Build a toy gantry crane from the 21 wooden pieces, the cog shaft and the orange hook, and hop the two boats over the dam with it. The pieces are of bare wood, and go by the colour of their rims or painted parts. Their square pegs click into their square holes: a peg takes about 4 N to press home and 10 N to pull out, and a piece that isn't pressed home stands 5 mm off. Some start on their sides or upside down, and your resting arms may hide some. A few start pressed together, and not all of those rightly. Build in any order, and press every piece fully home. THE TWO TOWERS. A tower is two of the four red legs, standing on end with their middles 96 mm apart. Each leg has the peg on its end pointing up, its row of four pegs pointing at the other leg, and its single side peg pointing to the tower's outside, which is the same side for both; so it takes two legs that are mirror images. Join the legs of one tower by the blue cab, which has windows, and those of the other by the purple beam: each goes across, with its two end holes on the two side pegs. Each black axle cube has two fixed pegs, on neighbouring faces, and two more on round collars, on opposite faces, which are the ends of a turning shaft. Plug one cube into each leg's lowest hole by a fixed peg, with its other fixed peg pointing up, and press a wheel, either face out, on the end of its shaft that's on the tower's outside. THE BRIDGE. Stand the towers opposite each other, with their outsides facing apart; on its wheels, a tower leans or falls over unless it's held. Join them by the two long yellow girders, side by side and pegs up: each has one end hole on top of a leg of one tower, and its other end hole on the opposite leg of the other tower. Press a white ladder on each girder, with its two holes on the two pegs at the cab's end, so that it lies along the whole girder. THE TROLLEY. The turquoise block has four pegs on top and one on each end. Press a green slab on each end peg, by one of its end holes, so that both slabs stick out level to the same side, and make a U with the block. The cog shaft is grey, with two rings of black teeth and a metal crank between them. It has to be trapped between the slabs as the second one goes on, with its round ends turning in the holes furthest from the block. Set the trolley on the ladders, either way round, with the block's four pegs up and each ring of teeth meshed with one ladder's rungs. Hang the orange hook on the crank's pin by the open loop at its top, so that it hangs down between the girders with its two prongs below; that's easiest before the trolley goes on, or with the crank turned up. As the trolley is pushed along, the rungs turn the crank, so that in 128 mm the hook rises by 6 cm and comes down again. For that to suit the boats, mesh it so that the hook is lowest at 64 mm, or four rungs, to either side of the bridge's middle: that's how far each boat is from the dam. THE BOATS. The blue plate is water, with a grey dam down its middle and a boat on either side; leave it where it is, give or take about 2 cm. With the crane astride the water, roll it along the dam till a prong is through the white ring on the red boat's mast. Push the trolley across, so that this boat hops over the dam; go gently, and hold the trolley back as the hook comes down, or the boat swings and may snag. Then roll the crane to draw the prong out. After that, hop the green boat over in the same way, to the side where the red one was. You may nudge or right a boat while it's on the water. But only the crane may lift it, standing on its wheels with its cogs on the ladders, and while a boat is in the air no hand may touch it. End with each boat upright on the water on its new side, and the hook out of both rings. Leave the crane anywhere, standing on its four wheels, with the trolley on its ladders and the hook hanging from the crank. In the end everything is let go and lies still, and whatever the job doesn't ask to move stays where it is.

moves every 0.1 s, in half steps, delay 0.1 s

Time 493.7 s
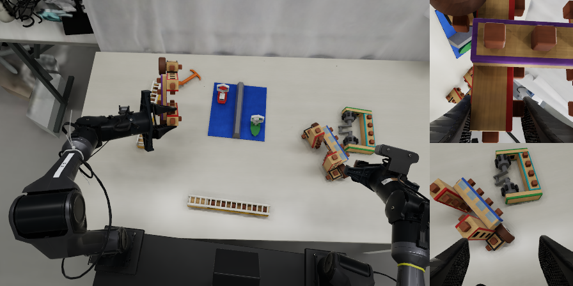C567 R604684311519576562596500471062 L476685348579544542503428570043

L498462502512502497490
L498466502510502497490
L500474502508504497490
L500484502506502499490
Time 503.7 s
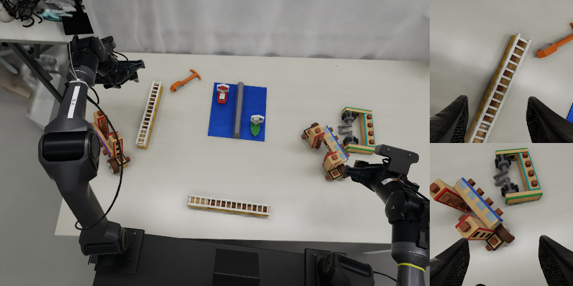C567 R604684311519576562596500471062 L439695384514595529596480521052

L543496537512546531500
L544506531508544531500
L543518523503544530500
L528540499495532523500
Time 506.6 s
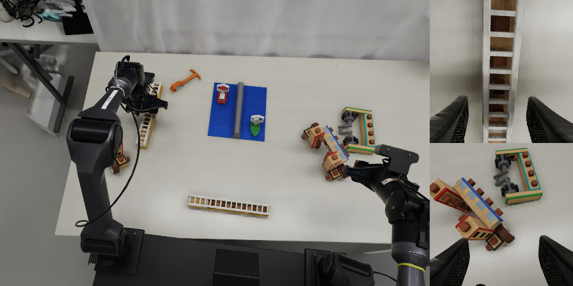C567 R604684311519576562596500471062 L447727372500600499599500484052

L500494504
L500494502
L500496502
L500496502
hold
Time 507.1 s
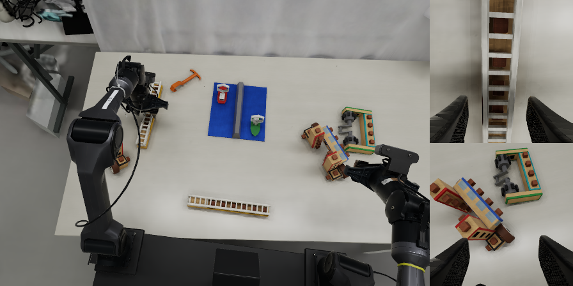C567 R604684311519576562596500471062 L448727372500600500599500484052

hold
hold
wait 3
L500518500
L500534500
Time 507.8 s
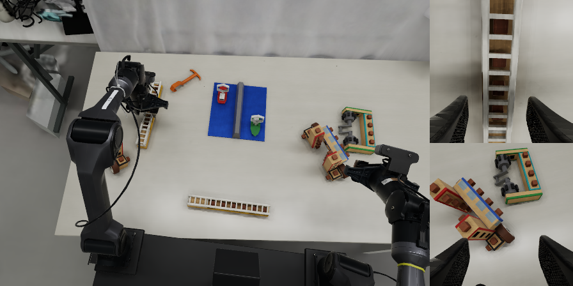C567 R604684311519576562596500471062 L448726372500600500599500484052

L500544500
L500540496
L499538494
L499536494
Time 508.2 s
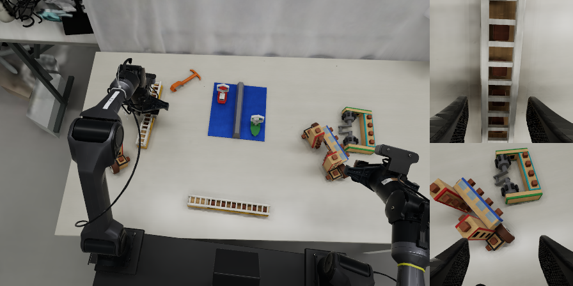C567 R604684311519576562596500471062 L448730373500600502599501484052

L500536496
L499536494
L499530494
L499530492
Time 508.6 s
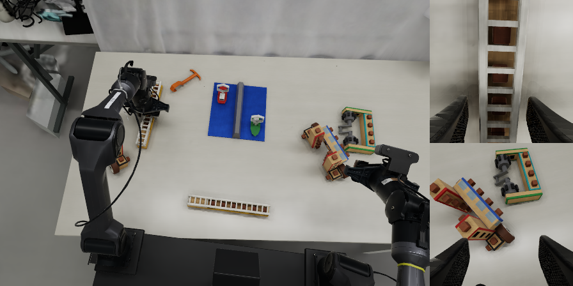C567 R604684311519576562596500471062 L448733374500600502599501484052

L499532492
L499528492
L499526492
L499522492
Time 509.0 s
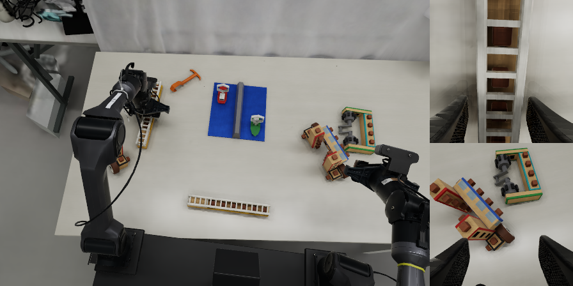C567 R604684311519576562596500471062 L448735374500600502599501484052

L499520492
L499518492
L499518492494500499460
L499514492496500498460
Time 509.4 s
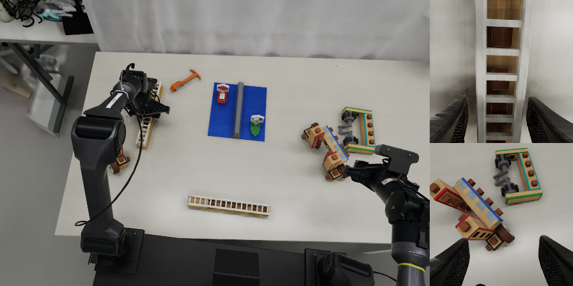C567 R604684311519576562596500471062 L448737373500600501599501484037

L500508496498500498463
L498506496498500500470
L498504496498500500470
L500504496498500500470
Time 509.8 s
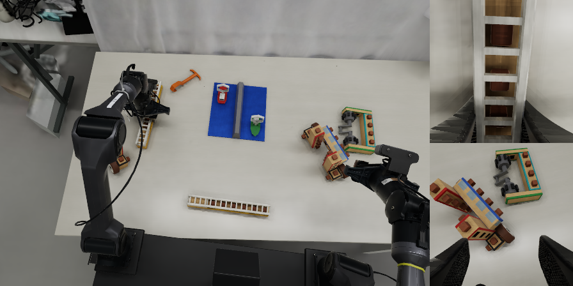C567 R604684311519576562596500471062 L448737373500600501599501484031

L500504496
L500504496
L500504498
L500504498
L500504498
L500504498
L500504498
L500504498
hold
L500478498500494500490
L500454498500488500490
L500454502500474498490
L500454504502458498490
L501458510504450498490
L504460516508446499490
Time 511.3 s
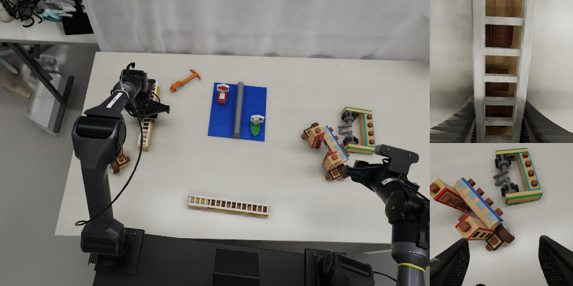C567 R604684311519576562596500471062 L447736371499600497600501500031

L504460518510446499490
L504462520510446499490
L504460522510448499490
L504460522510448499490
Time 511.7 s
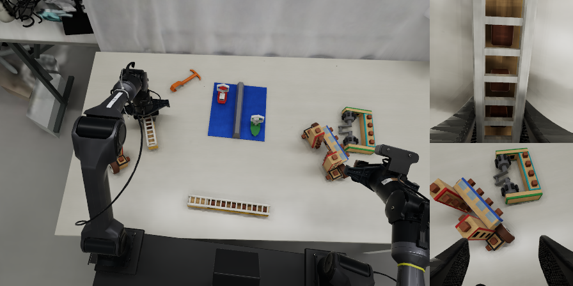C567 R604684311519576562596500471062 L447735372499600497597502526031

L504462522510448499490
L506464519510448499490
L506466519510448499490
L506466519510448499490
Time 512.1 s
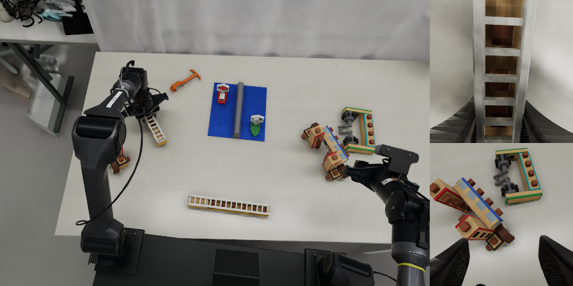C567 R604684311519576562596500471062 L448734373499600497584502555031

L506466519508448499490
L506466519508448499490
L506468517508448501490
L506468517508450501490
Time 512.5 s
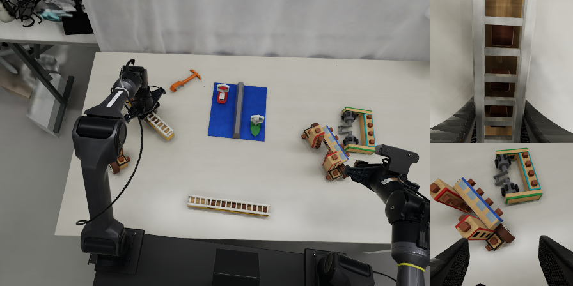C567 R604684311519576562596500471062 L448734373500600497564502576031

L506468517508450501490
L504468518508450499490
L504468518508448499490
L504468518508448499490
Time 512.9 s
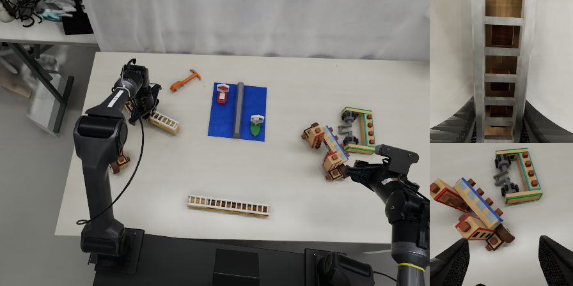C567 R604684311519576562596500471062 L448733374499600497541503591031

L504468516508448501490
L506468515508448501490
L506468515508448501490
L506468517508448499490
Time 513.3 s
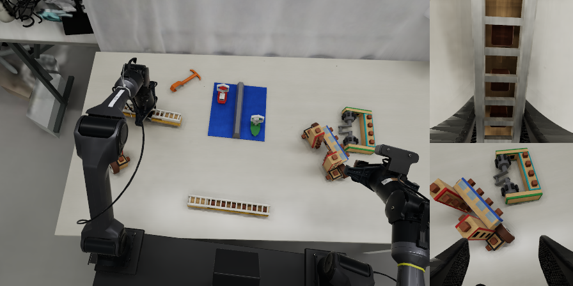C567 R604684311519576562596500471062 L448733375499600497517503599031

L504482518508458499490
L504492516508470501490
L504498516508478501490
L504496518508484501490
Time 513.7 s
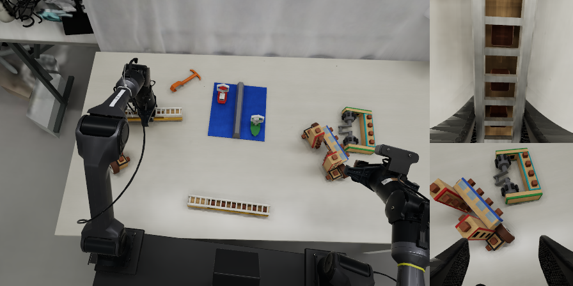C567 R604684311519576562596500471062 L448735374498600496494504600031

L504490518510490499490
L504486516510494499490
L504490516508496501490
L504494516508496501490
L504496516508496499490
L504498516508496499490
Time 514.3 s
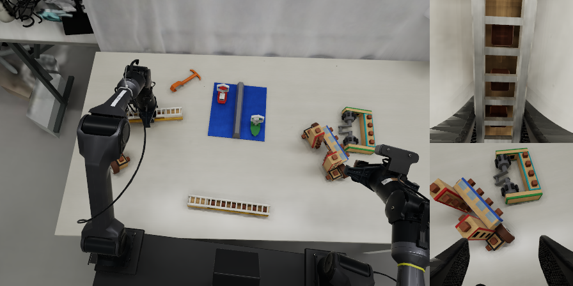C567 R604684311519576562596500471062 L449737375499600496492504600031

L504500514508496501490
L504498514508496501490
L503498512508496499490
L503498512508496499508
L503498512508496501500
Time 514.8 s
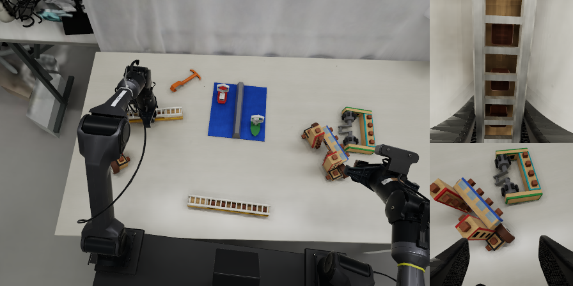C567 R604684311519576562596500471062 L449737375499600497492503600031

L503498512506496501521
L503498512506496499520
L503492512506496499511
L503486510506498499500
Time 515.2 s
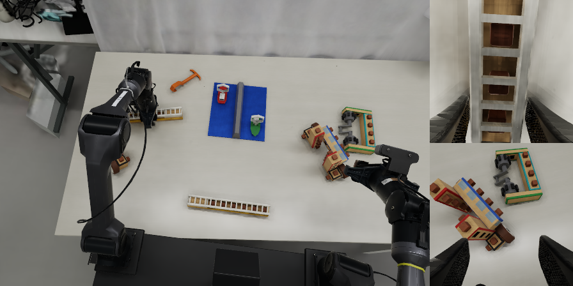C567 R604684311519576562596500471062 L449739376499600497490502599051

L503486508
L502488504
L502488504
L500488504
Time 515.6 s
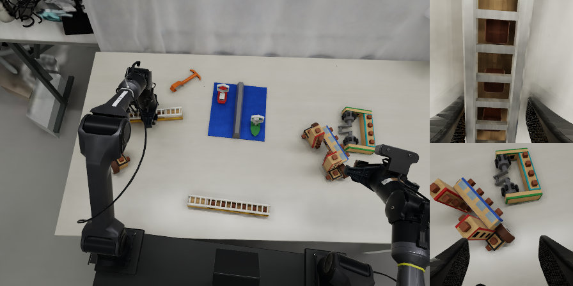C567 R604684311519576562596500471062 L449738376499600499489501599051

L500490504
L500494502
hold
hold
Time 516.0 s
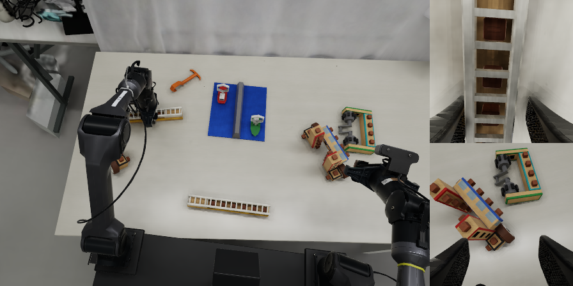C567 R604684311519576562596500471062 L449737377499600500489500599051

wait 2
L500474500
L502452498
L515436490500502500500
L530432480500504498500
L550448464500506496500
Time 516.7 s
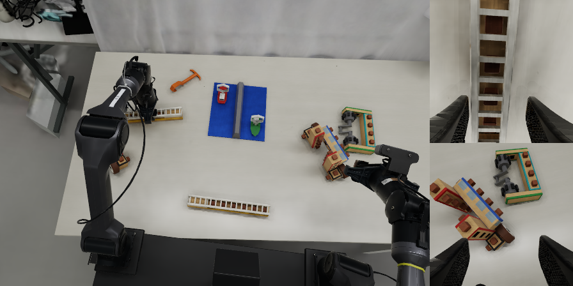C567 R604684311519576562596500471062 L450730377499600501490499599051

L561462453499506494500
L568474444499506492500
L570482440497506490500
L570482442499506490500
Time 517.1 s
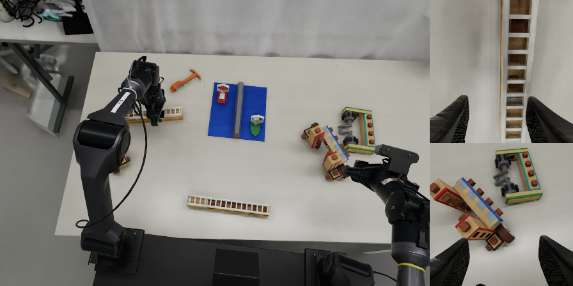C567 R604684311519576562596500471062 L461721368501600501496499600051

L570482442501506490500
L550490458501504492500
L547492454501504490500
L548492446499504490500
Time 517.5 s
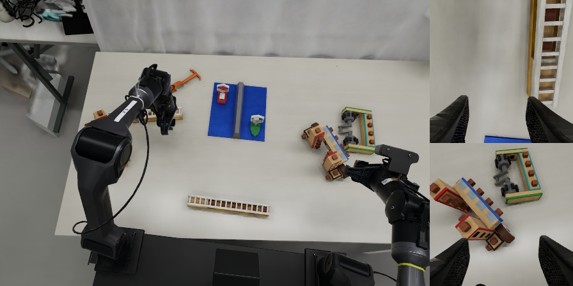C567 R604684311519576562596500471062 L469718360504600502500498600051

L557488435499504490500
L545492451499502492500
L542492447499502492500
L541494439499504490500
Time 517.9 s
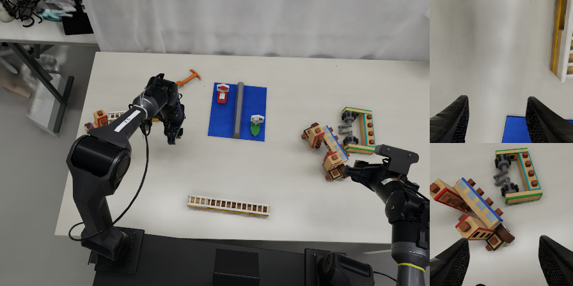C567 R604684311519576562596500471062 L476716351508600503503497600051

L546492426499504490500
L536494446499502490500
L534496444497502490500
L533496436497504490500
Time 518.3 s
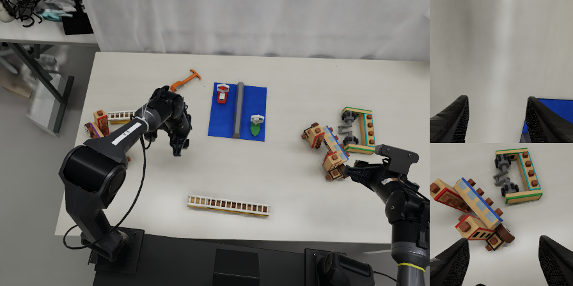C567 R604684311519576562596500471062 L482714342511599502506497600051

L537496421497504490500
L527498440497502492500
L523500439497502492500
L520500429497504492500
